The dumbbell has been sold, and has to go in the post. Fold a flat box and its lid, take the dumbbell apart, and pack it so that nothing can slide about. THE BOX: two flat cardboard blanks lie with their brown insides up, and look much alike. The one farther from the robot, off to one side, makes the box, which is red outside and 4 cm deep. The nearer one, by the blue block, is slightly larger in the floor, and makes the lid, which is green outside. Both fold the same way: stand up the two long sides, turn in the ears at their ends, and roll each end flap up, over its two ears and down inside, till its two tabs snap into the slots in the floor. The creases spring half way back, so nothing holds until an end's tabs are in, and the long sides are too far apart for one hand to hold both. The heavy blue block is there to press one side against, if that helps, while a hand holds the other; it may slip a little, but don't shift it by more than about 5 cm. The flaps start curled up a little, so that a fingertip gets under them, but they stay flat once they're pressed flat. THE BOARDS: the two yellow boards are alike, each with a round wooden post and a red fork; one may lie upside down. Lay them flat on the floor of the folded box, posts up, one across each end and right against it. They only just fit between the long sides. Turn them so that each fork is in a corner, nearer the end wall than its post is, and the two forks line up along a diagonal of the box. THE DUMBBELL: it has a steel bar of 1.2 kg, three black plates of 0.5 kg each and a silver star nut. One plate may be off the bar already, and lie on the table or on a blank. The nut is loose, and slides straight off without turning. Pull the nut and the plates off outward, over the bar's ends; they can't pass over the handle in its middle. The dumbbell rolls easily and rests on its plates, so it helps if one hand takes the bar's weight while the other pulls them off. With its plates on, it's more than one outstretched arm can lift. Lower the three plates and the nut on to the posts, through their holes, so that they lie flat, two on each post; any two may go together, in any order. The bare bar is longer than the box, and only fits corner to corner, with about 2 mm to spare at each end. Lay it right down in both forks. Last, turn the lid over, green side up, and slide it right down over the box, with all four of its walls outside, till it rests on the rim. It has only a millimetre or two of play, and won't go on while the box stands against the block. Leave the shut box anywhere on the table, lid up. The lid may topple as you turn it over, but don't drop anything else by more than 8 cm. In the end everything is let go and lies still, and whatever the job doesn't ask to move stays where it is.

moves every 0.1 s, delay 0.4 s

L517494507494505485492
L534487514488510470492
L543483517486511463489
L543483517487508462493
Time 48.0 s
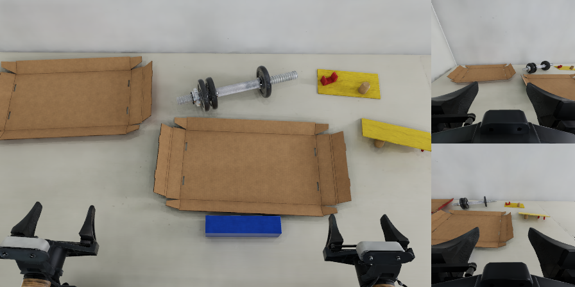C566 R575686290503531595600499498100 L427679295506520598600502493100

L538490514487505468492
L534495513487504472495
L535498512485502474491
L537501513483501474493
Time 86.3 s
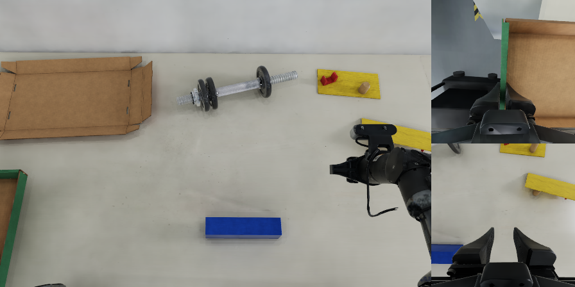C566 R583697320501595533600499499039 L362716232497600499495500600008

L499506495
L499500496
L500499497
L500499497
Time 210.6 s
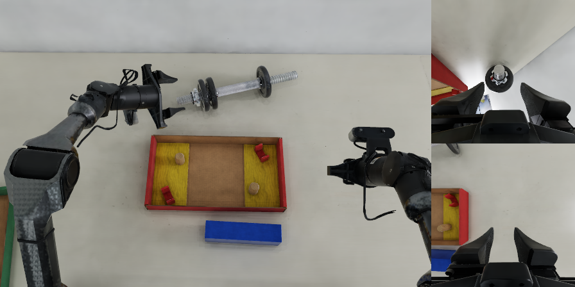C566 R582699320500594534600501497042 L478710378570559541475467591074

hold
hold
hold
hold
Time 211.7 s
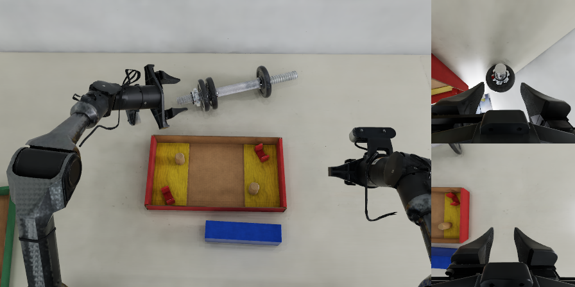C566 R582698319500594534600501498042 L481711378571558539476468592074

L508508510
L502504507
L498501504501499501460
L497500504501499501460
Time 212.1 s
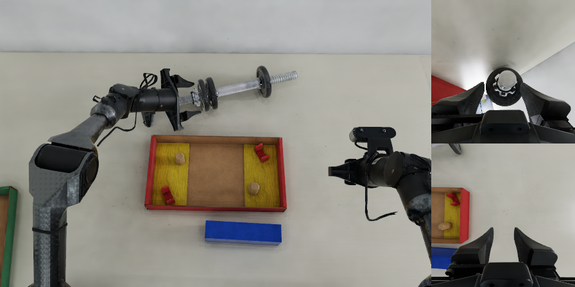C566 R582698319500594534600501498042 L489718381572558538477469592074

L497500503501499501460
L498501500500500501460
L498501500500500501460
L498501500500500500460
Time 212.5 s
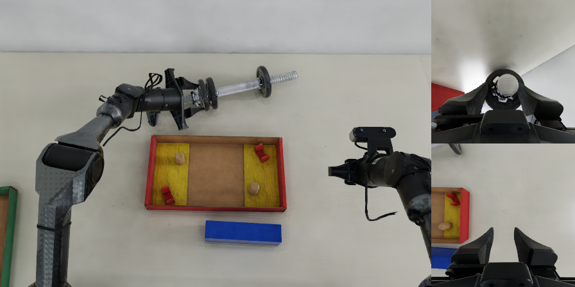C566 R582698319500594534600501498042 L491719382571558539476468592053

L492501498
L485501496
L482501493
L478502493
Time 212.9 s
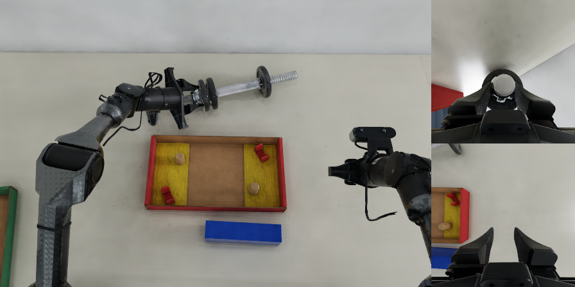C566 R582698319500594534600501498042 L491719383571558539476468592046

L473502491
L470502490
L468502490
L470502490500500501490
L474502491
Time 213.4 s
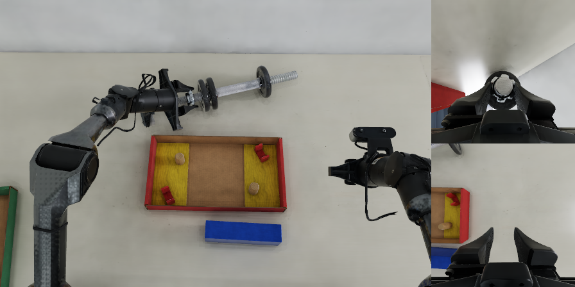C566 R582698319500594534600501498042 L486719381571558540476468591046

L482502494
L485502494
L489499495
L491497495
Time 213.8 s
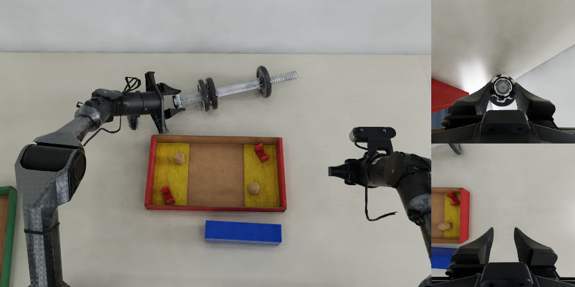C566 R582698319500594534600501498042 L477719379571558540476467591046

L493494495
L493493495
L493492495
L491493495
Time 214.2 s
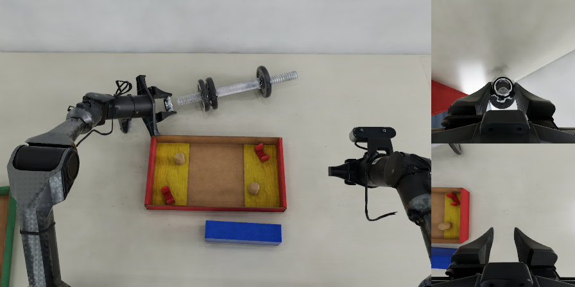C566 R582698319500594534600501498042 L472722378569560540475468591046

L494493496
L498493497
L501493498
L502492498
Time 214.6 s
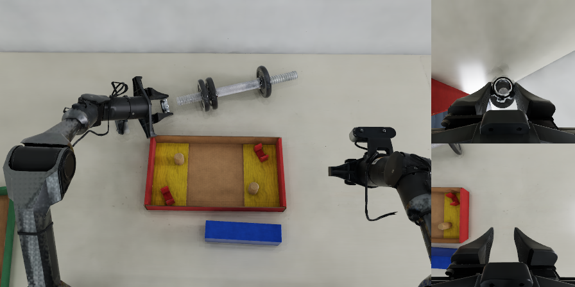C566 R582698319500594534600501498042 L469722377569560540475469591046

L502492497
L502493498
L501495499
L500498500
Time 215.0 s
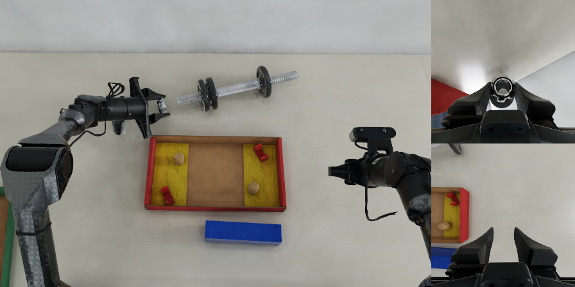C566 R582698319500594534600501498042 L468722377569560540475468591046

hold
hold
hold
hold
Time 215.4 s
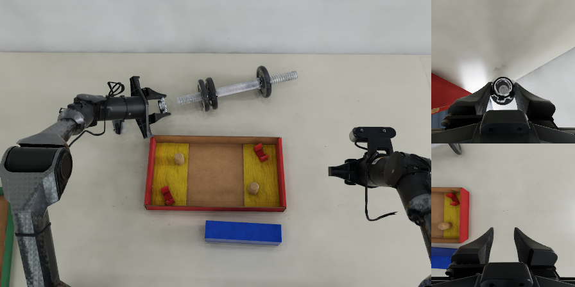C566 R582698319500594534600501498042 L468720376571559539476468592046

L499478499504505507490
L498457498509511514490
L504446492512517521490
L512445487513520526490
L529467474508523528490
L542487464504524528490
L548502458502524529490
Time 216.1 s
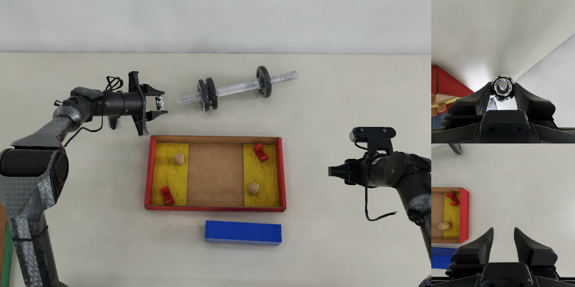C566 R582698319500594534600501498042 L467713376568563538486460591046

L549507457503523529490
L548506459507523528490
L547504462510523528490
L547503463513523527490
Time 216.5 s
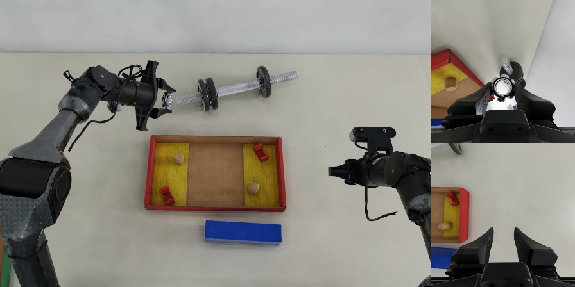C566 R582698319500594534600501498042 L475702367556578528524453585046

L548503463515522526490
L549502463517523525490
L549502463519523524490
L549502463522523522490
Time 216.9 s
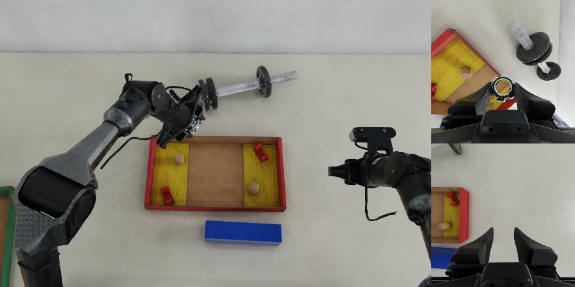C566 R582698319500594534600501498042 L491704351535592519561463570046

L550503464523524520490
L549507465524524519490
L547511465525523518490
L534521474523520518490
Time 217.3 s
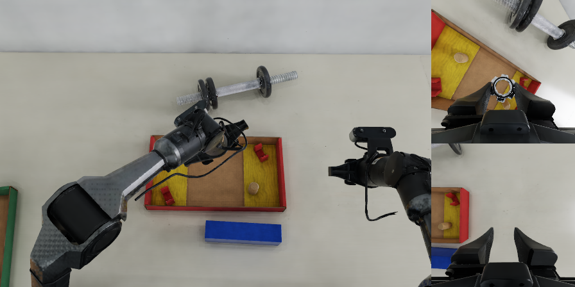C566 R582698319500594534600501498042 L507705336514595528587474543046

L524529484521516518490
L512524494513510512490
L505514500507504506490
L503505501503501502490
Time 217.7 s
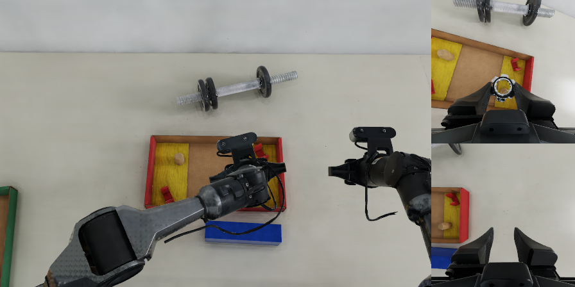C566 R582698319500594534600501498042 L522706323506587550599487511046

L503502501
L504502501
L505502501
L505501500
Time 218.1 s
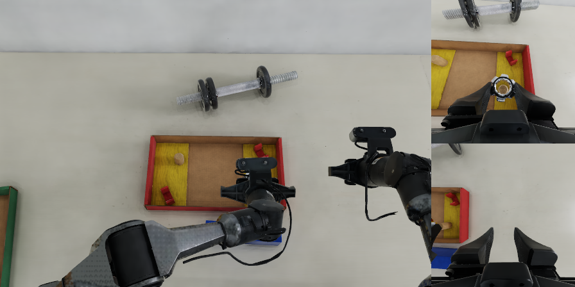C566 R582698319500594534600501498042 L525713320501580560600499499046

L504500499
L503500499
L502500500
hold
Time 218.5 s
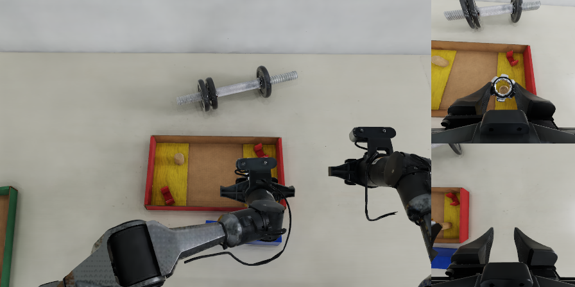C566 R582698319500594534600501498042 L525713321500579561600500499046

hold
L501502498
L501503497
L502505495
